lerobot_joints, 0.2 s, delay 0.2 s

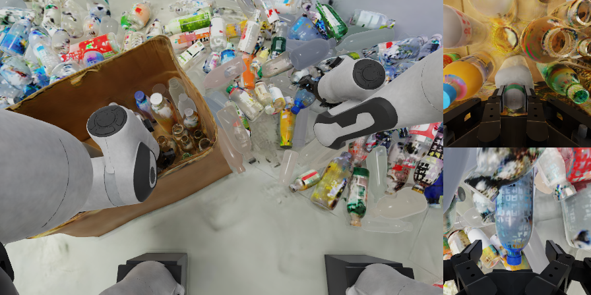R joints 14 41 -6 -125 -16 187 20, 596 -194 148, 35 3 -94, -57 -78 -24, 85. L joints -11 4 8 -167 -11 168 -63, 319 299 212, -6 -3 -100, 44 -90 0, 25. Camera 172 104 938, 29 2 -96, 1 -100 -1
{"right_j1.pos": 13.5, "right_j2.pos": 41.4, "right_j3.pos": -5.6, "right_j4.pos": -125.4, "right_j5.pos": -16.4, "right_j6.pos": 187.2, "right_j7.pos": 20.0, "right_grip.pos": 100, "left_j1.pos": -10.8, "left_j2.pos": 4.4, "left_j3.pos": 7.8, "left_j4.pos": -166.6, "left_j5.pos": -11.4, "left_j6.pos": 167.6, "left_j7.pos": -62.5, "left_grip.pos": 29}

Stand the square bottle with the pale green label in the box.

{"right_j1.pos": 11.7, "right_j2.pos": 44.3, "right_j3.pos": -4.3, "right_j4.pos": -123.2, "right_j5.pos": -17.0, "right_j6.pos": 189.0, "right_j7.pos": 19.3, "right_grip.pos": 100, "left_j1.pos": -10.8, "left_j2.pos": 4.7, "left_j3.pos": 7.5, "left_j4.pos": -166.6, "left_j5.pos": -11.8, "left_j6.pos": 168.0, "left_j7.pos": -61.9, "left_grip.pos": 61}
